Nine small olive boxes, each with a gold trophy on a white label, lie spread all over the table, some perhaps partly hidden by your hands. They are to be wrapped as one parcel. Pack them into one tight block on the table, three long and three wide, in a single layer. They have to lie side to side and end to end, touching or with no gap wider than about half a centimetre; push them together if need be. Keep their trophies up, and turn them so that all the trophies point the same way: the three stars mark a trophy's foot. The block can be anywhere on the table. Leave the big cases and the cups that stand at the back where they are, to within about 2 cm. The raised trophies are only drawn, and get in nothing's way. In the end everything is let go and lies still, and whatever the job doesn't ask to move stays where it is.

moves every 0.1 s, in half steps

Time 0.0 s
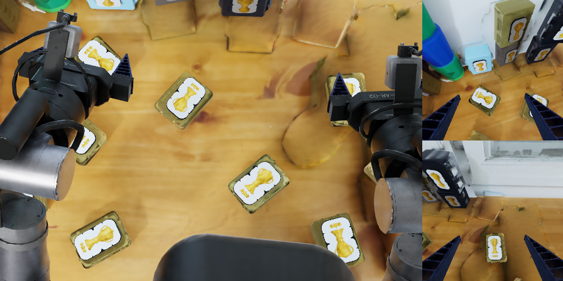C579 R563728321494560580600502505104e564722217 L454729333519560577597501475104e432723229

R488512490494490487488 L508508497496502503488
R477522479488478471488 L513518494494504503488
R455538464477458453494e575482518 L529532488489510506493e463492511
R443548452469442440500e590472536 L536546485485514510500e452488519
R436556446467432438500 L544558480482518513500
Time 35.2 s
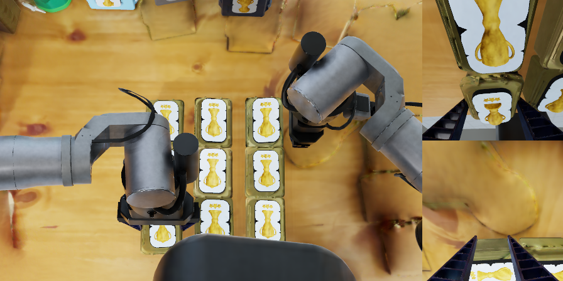C579 R538779311500600500499500400050e581693262 L478776263500597476600500499070e417691274

L499516504
L499506508
L501502504500502500514
L502504502502502498510
L501480506500502498507
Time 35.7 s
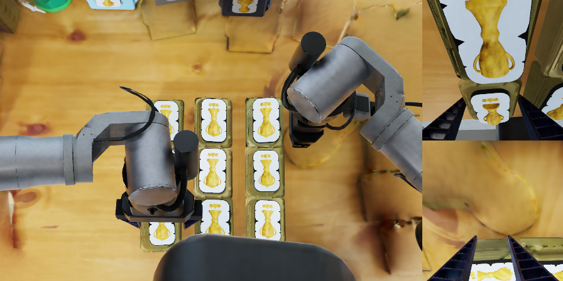C579 R538779311500600500499500400050e581693262 L478777264500597475600500498079e417691274

L499454510
L494440545507474505500
L485440569510448513500e480476503
L476466588512428516471e477486495
L475492592514412514471
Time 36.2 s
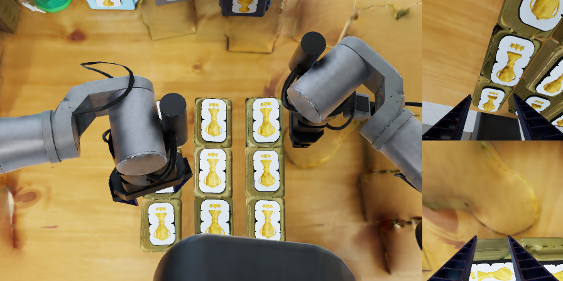C579 R538779311500600500499500400050e581693262 L475766279500598482591507540060e414686276

L467502594516408514483
L471502593516408512500
L471502593514408510500
L469502593513408508500
L472510585513416504500e498518486
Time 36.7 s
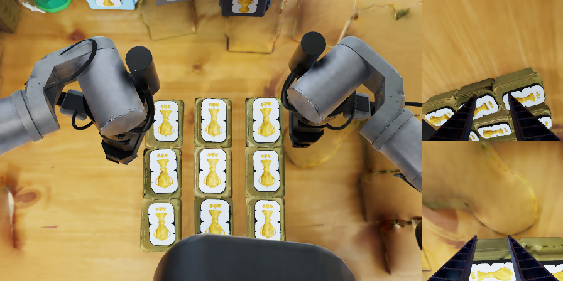C579 R538779311500600500499500400050e581693262 L467766304500600496529504596051e411686274

L474520576512424502500e502526484
L485546540506454499500
L494564515502484500500
L495558497
L497540496
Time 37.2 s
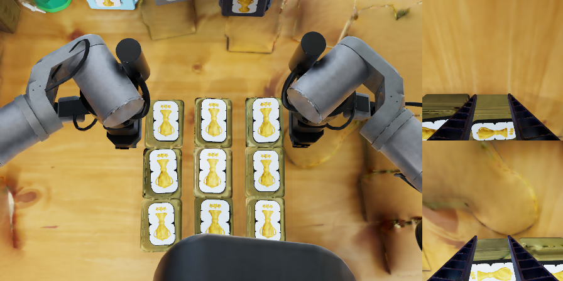C579 R538779311500600500499500400050e581693262 L465777312500600500501500600051e413692271

L498520498
L497508496
hold
hold
L512502500
L526502498
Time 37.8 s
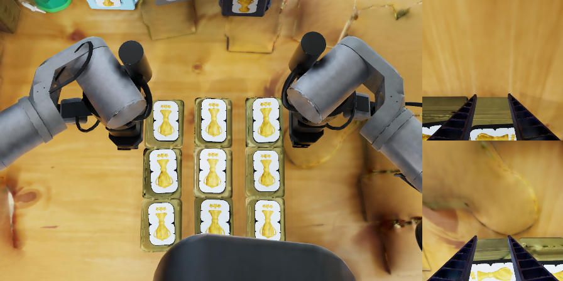C579 R538779311500600500499500400050e581693262 L467779311500600500501500600051e415693272

L536500499
L534500499
R484500500 L532500500
R468500500 L528500500
R460498500 L516500500
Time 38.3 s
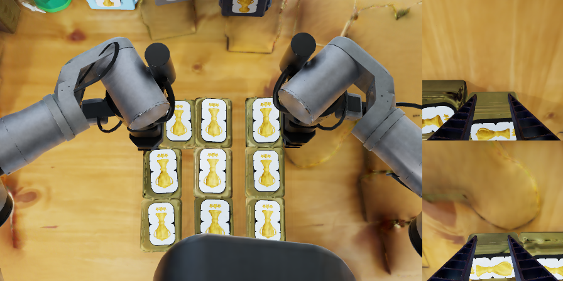C579 R534779311500600500499500400050e579693262 L475779311500600500501500600051e420694273

R464500501 L504500501
R466500501 L474500502
R468498500 L452500501
R482498501 L442502462
R494498501 L451500422
